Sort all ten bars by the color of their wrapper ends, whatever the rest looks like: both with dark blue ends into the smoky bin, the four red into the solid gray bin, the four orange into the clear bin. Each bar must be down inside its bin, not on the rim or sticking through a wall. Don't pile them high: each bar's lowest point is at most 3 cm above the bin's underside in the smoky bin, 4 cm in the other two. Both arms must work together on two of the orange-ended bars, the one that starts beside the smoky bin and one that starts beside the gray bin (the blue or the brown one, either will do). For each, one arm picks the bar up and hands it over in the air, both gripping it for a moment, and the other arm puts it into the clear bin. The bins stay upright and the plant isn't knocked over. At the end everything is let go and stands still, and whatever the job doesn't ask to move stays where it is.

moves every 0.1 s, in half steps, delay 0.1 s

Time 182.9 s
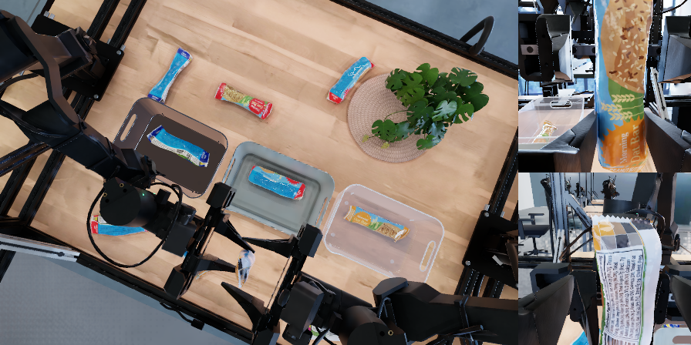C584 R494617230409501541541501591066 L497629233590493457456501410030

R492498501
R494496500501500502460
R494498502500500500460
R494500502500500500460
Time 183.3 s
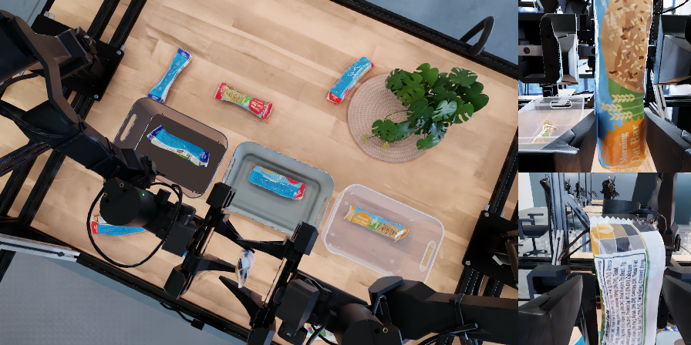C584 R493617230409501541541501591044 L497629233590493457456501410030

R496498500500500500467
R499500498500500500477
R500500500500500500479
R499500498500500500479
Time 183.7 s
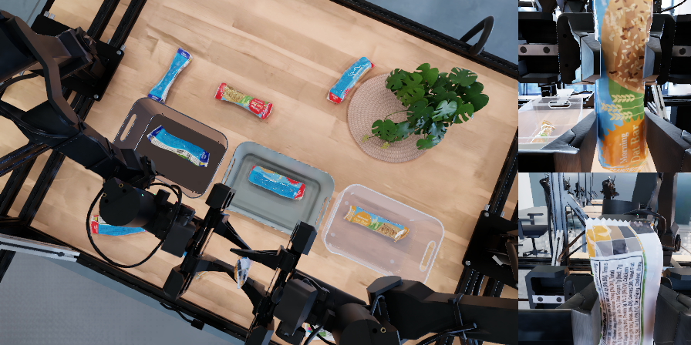C584 R492617230409501541541501591022 L497629232589493456456501410030

R499500498500500500479
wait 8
L500502500500500500520
L500502500500500500520
L500500500500500500517
hold
hold
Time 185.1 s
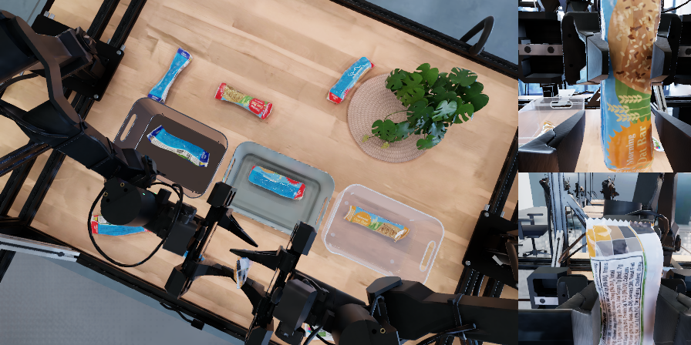C584 R492617230409501541541501591022 L498629233590492457457501410049

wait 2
R517502493498500496490 L491502504
R534504488497498493490 L483504505501500502500
R547512487492498482490 L479508507506502508500
R553516491488500471490 L481508506510502513500
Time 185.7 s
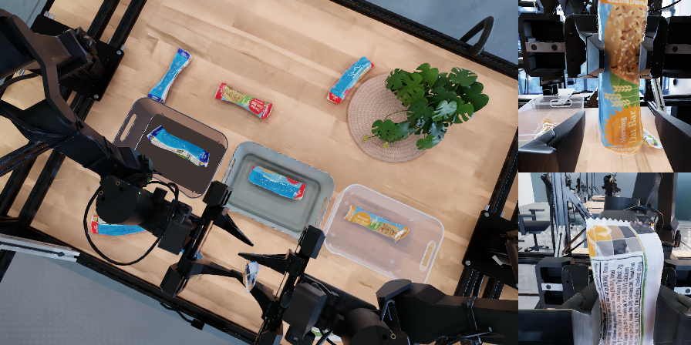C584 R496618229409506540540501592022 L495629233590493456456501410049

R557520496483500466490 L483512505514504518500
R557526502483500464490 L483510505515506520500
R557528506483500464490 L482510503516506522500
R557530506484500463490 L484510503518506521500
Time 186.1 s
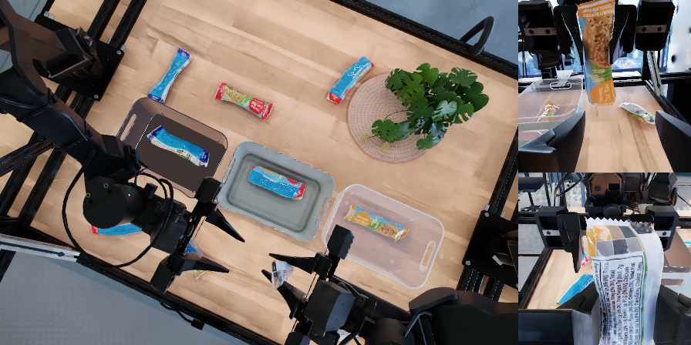C584 R508622228413531539541501591022 L492630235589508454454504411049

R556526504484500463490 L485510500517506519505
R558526508483500464490 L485510500515506520505
R557528506483500464490 L486510502516504522500
R558526508483500464490 L484510498516506522500
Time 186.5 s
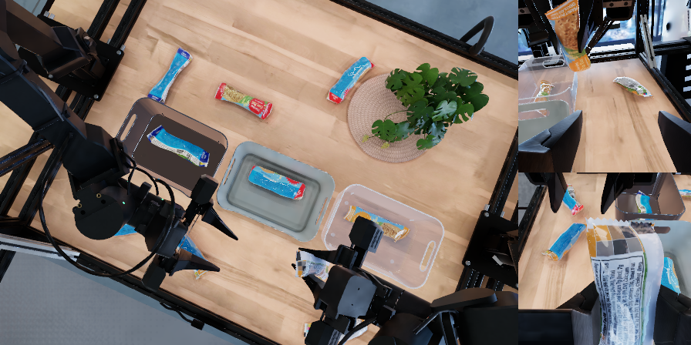C584 R519626230425557534542501591022 L489631235584526453450507414053

R557526506483500464490 L486510497516506522500
R556528504484498463490 L484510498515506520500
R556526504484500463490 L484510498515504520500
R557526506484500463490 L487512499518504521500
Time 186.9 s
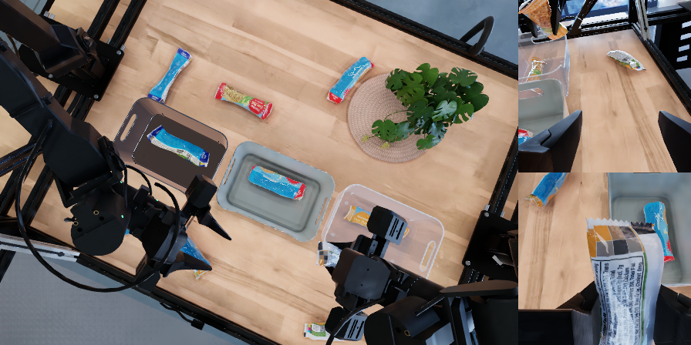C584 R531632232443578527542500591022 L486633235578543454446509416053

R557528506483500464490 L486512497518506521505
R555530507483500464490 L488510497516506522505
R555532507483500464490 L487512495515506520505
R554532505485500465490 L487512495515506520500
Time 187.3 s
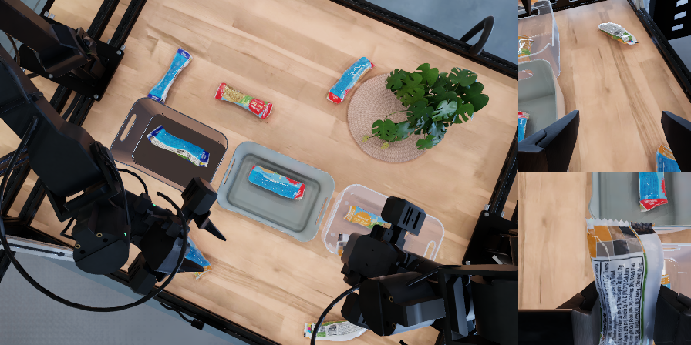C584 R542637233465592517543500590022 L483634234569559457442510419058

R549538503484498463490 L487514495516506522500
R547540504483498464490 L487514495516504522500
R536550504483500464490 L487512495516504522500
R524556501483500466490 L487512495516506522500
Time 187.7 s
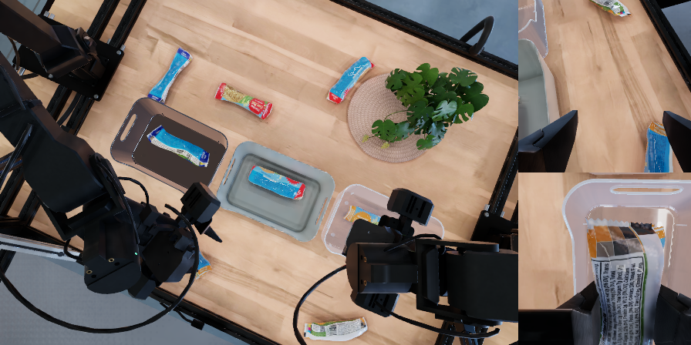C584 R551644234489599506543500590022 L481636233558572463438510422060

R511566500491500480490 L487514495516506522500
R504572500497498493490 L489512494515504520500
R500564500 L489512494517504519500
R498552501 L488514497518504521500
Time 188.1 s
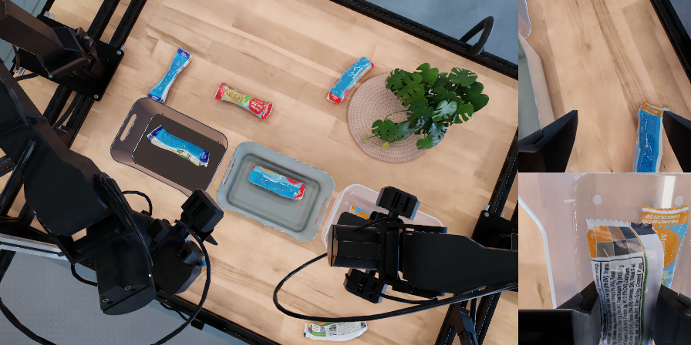C584 R554657234501600500543500590022 L479638232546584470434509425060

R498536501 L488514497516506522500
R500528500 L487512495516506522500
R500518500500500500514 L487512495516506522500
R500512500500500500514 L487514495518506521500
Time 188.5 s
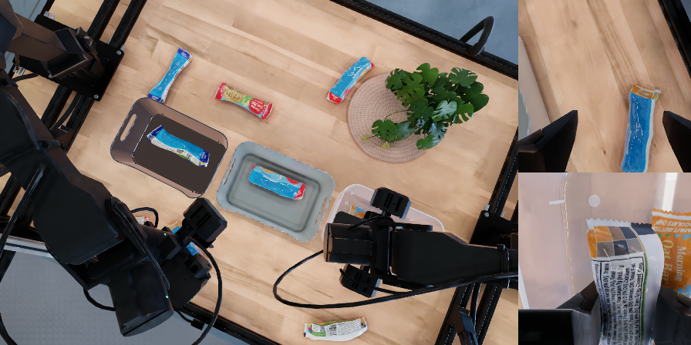C584 R554664234501600500543499590023 L477640231532592478431507428060

R500504500500500500512 L487514495518506521500
R500502500 L487512495516506522500
L487512495516504522500
L487512495516504522500
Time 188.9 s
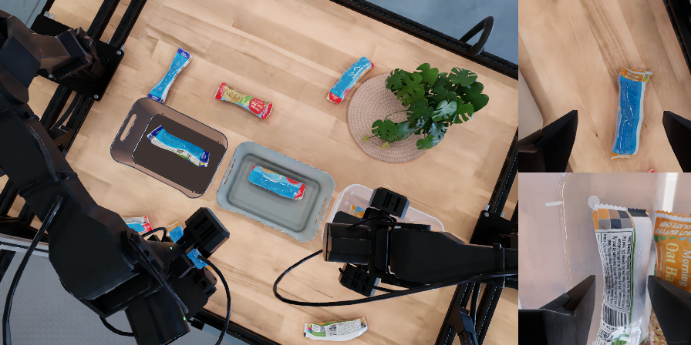C584 R554665234501600500543500590035 L475642229517598488427504431060

R500478500 L488512497515506520500
R500458500 L488510497515506520500
R500440500 L490510496513504516500
R502442499 L490508498510504513500
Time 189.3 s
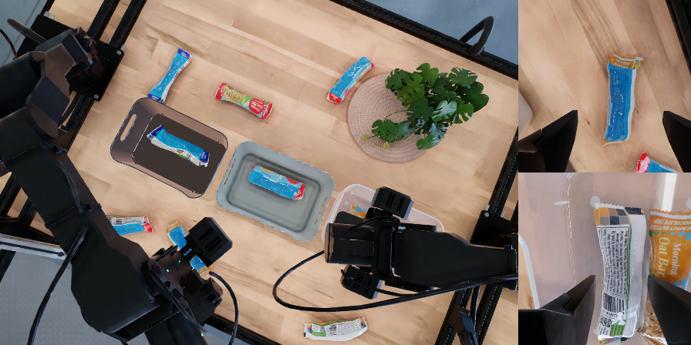C584 R554660234501600500543500590035 L473644228504600498425501434060

R498448501 L495506498507502510500
R498458501 L495504498506502508500
R500464500 L495502498504502505500
R500480500
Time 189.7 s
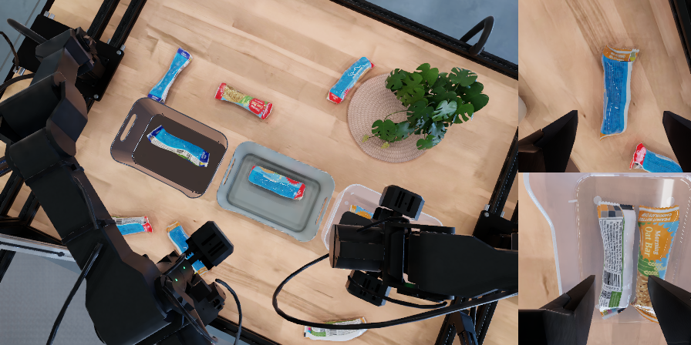C584 R553650235501600500543500590035 L472644227497600503424500435060

R500484500
R498484501
R500482500
R500486500
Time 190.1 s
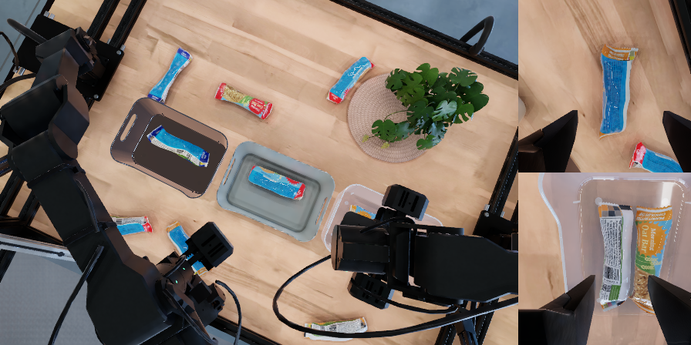C584 R553647235501600500543500590035 L472645227497600503424500435060

R500488500
R500490500
R500488500
R498488501
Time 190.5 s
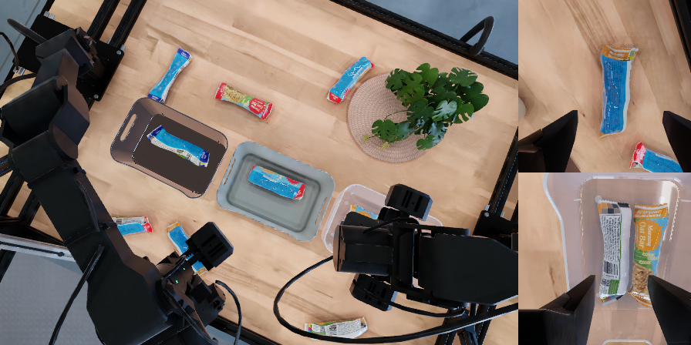C584 R553645235501600500543499590035 L472645227497600503424500435060

R498492501
hold
hold
hold
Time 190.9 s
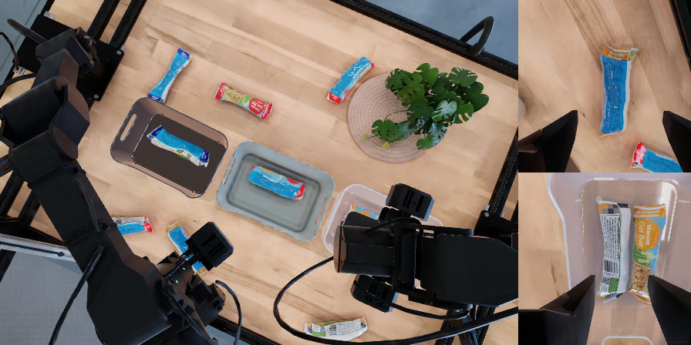C584 R553643235501600500543500590035 L472645227497600503424500435060

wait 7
L491516510501502502505
L481530521503504501505
L480552524503504501500
L483564520503506501500
L484566520503506501500
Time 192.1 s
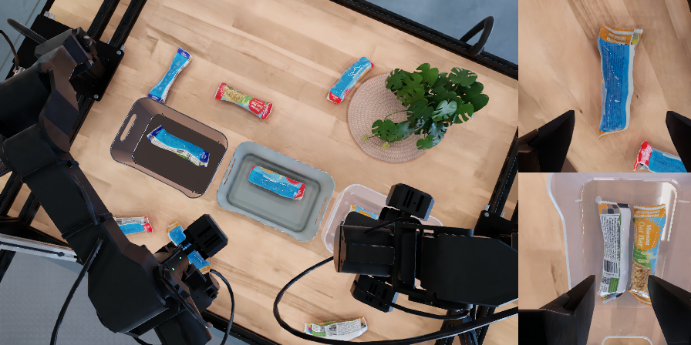C584 R553643235501600500543500590035 L469652231496600505422500437064

L490566513
L495564504500504500500
L500552500500502500484
L500540500500502500484
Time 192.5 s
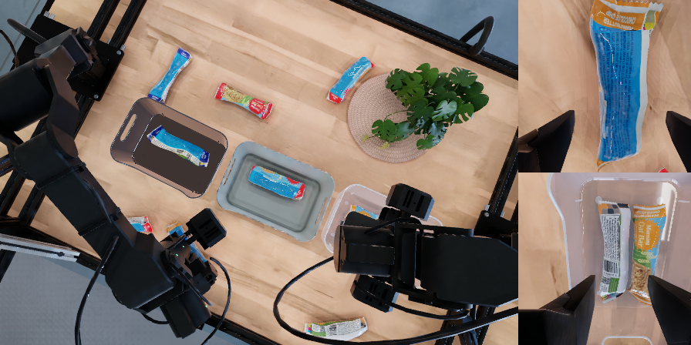C584 R553643235501600500543500590035 L467665233496600506420500440062

L500522500500500500460
L498510501500500500460
L499510503500500500462
L497508503501500502475
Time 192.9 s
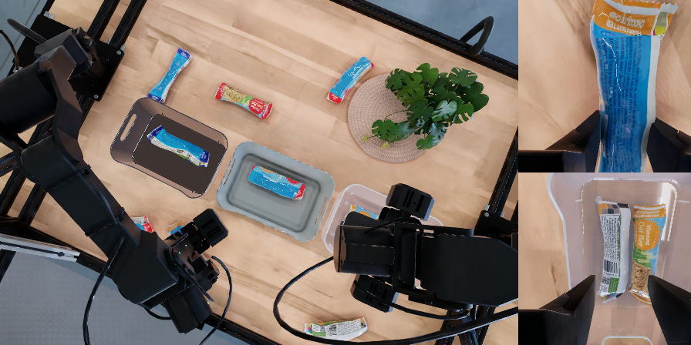C584 R553643235501600500543500590035 L468667233497600504420500440026

L497508503501500502475
L497508503501500502475
L495508504
L497508503
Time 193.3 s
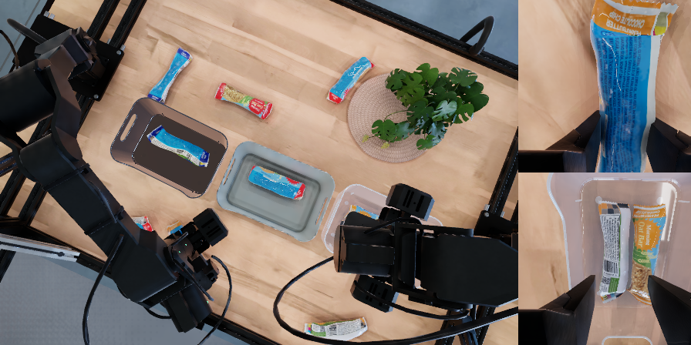C584 R553643235501600500543500590035 L468667233497600504420500440026

L496490502
L497474503
L500442504
L504414500
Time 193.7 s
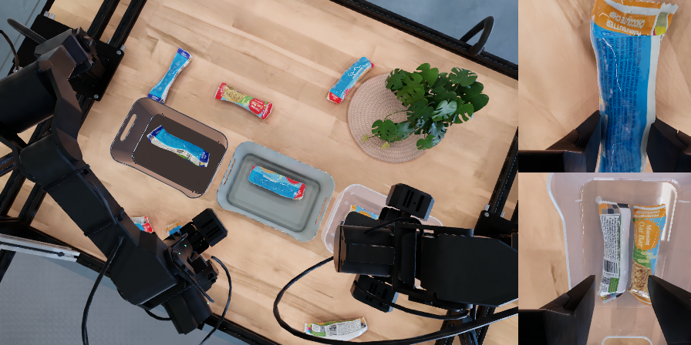C584 R553643235501600500543500590035 L467665233496600505420500440026

L515402500
L524404501
L523428499
L518450501
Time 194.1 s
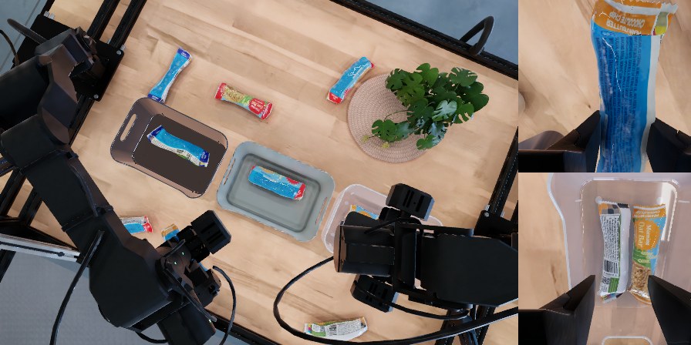C584 R553643235501600500543500590035 L471646233496600505420500440026

L508478499
L503494501
hold
hold
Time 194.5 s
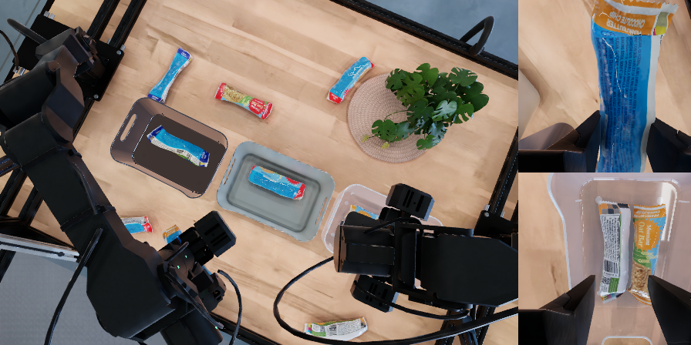C584 R553643235501600500543500590035 L473642233496600505420499440026

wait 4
R493496499504500505500 L504498500496498495490
R486492497507500510500 L509496501493496490490
R472484495510500524500 L517492499485494480490
R465482493513502531500 L523488499478492474490
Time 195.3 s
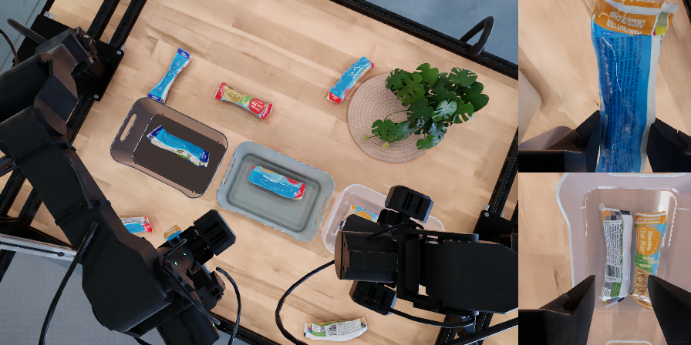C584 R551642234496600503543499590035 L473642233500600501421501439026

R458478494517502534509 L527486497474490470490
R456476495517500534509 L526484495474488470490
R456476493516500537511 L528486499474488470490
R456476493516500537506 L526484500474490470490
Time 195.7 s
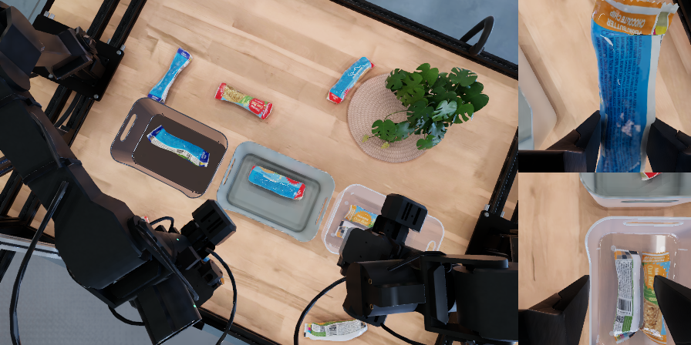C584 R543638233472595513543500590045 L477639233520597485426505433026

R456474493516502537509 L526484500475490467490
R456472493517502536506 L528484499473488468490
R456474493517502536509 L528484499474488470490
R456474495516500537506 L523484499474490470490
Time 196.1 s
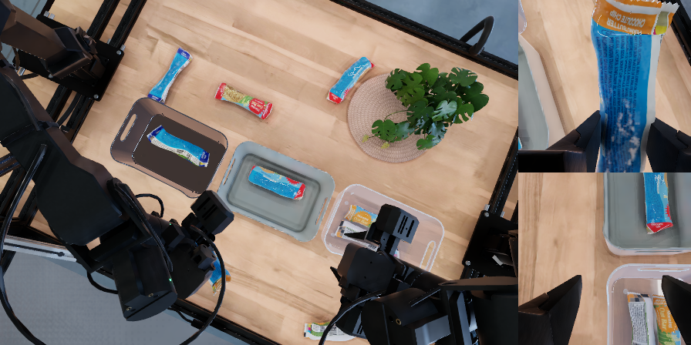C584 R535634231450583524543500590055 L482637233542586471432509427026

R456474495516500537508 L523484499476490469490
R456474493516502537505 L526484500474490470490
R457474492517500536500 L526482500474490470490
R456474493517500536500 L525482498474490470490
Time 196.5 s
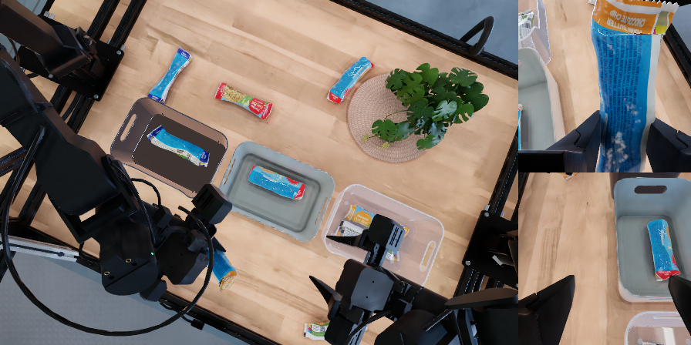C584 R526629229430564532542501591064 L486635233561568460439509421026

R457474492517500536500 L526482500474488470490
R457474492517500536500 L524482501474488470490
R457474492516500537500 L524482501476490469490
R458474494515502535500 L524482501476490469490
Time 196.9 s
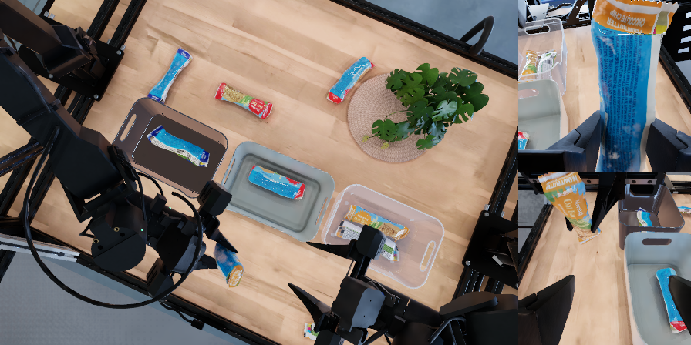C584 R517624227416540537541501591064 L491632233577546455447506416026

R476484495510502519500 L516490502485494480490
R479486496510500518500 L513492501487494484490
R477484497509500522500 L515490500484494483490
R476484495509500522500 L514492503486494482490
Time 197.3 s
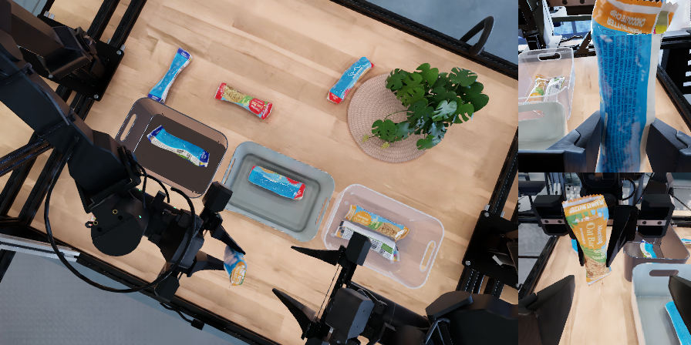C584 R512621226411523540541501591064 L494631232584528454451504413026

R486492497505500513500 L510494502491494489490
R488496498506500508500 L507496501492496492490
R488494498507500510500 L506496500492496492490
R488492498505500511500 L507494501493496490490
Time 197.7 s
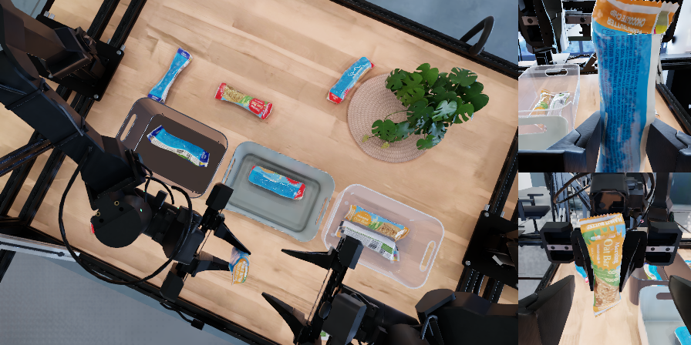C584 R508619225409511540541501591064 L496630232588517455454501411026

R490494498504500509500 L506496500494498492490
R491496499503502507500 L507498501495498493490
R491494499503502507500 L504498500495498493490
R491496499503500507500 L504498500495498493490
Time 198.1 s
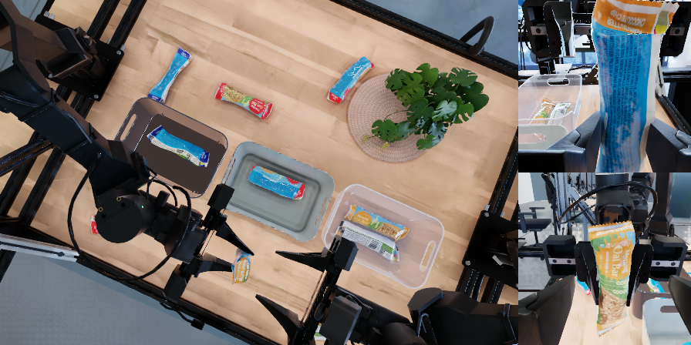C584 R506618225409504541541501591064 L497629232589510456456500410026

R493496499502500506500 L504498500496498495490
R495498498
hold
hold
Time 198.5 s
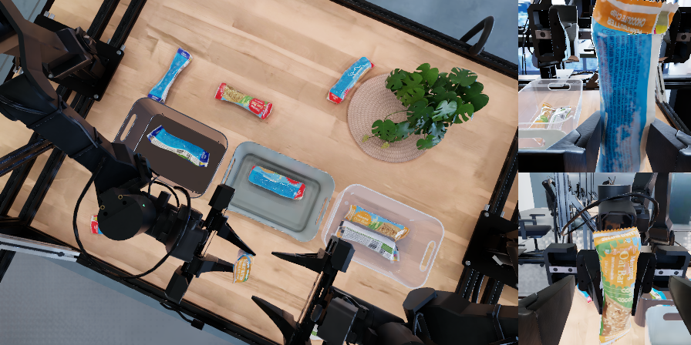C584 R505617224409501541541502591064 L498629232590507456456499410026

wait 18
R481500510
R463498516
R462498518
R469498513
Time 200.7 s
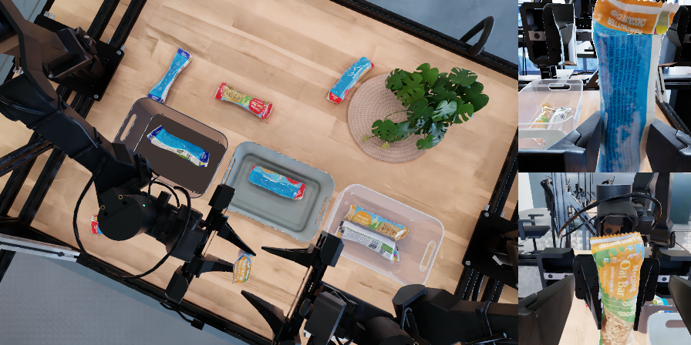C584 R500617227409501541541502591064 L498629232590507457457499410025

R477498512
R481500510
R484500509
R485498506
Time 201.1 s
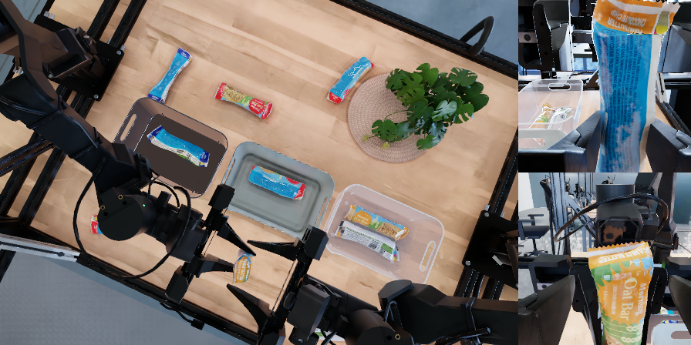C584 R496617229409501541541502591064 L498629232590507457457499410025

R489500505
R491500504
R491500504
R493502503
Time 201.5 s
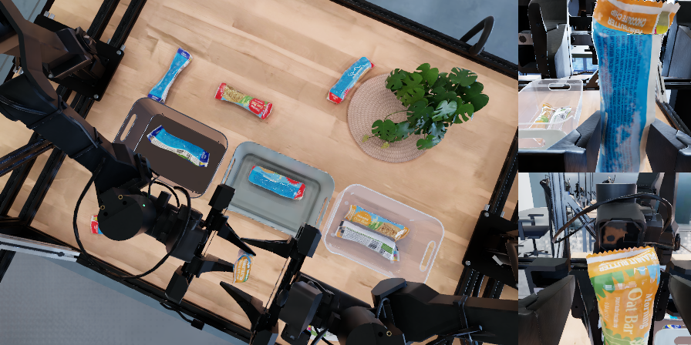C584 R493617230409501541541502591064 L498629232590507457457499410025

R493502503500500500460
R495500504500500500460
R496498502500500500460
R500500500500500500468
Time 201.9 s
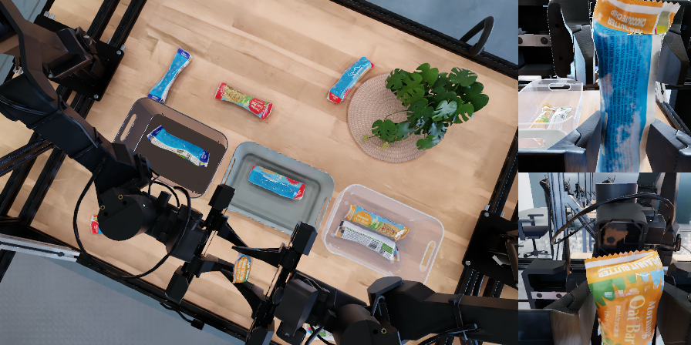C584 R492617230409501541541502591030 L498629232590507457457499410025

R500500500500500500474
R500502500500500500474
R501502502500500500474
hold
hold
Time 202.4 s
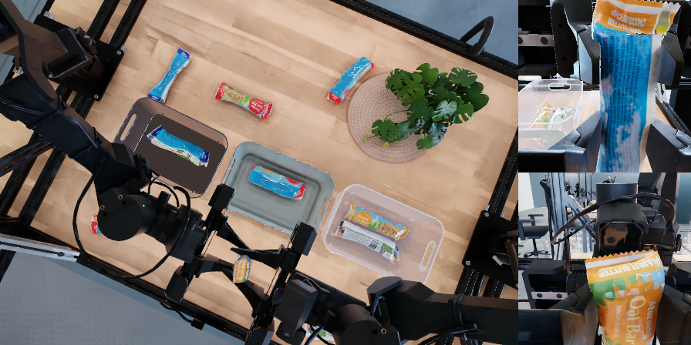C584 R492617230409501541541502591027 L498629232590507457457499410025

L500500500500500500520
L500498500499500498520
L500500500500500500517
hold
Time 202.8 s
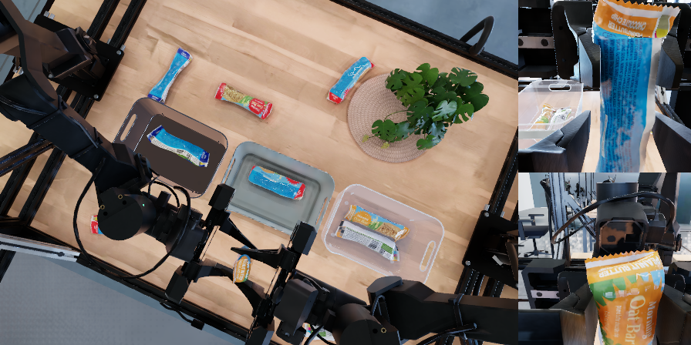C584 R492617230409501541541502591027 L498628232590506457457499410042

hold
hold
hold
R517504495498500496490 L490502507
R534506488497500493490 L478502509498498501500
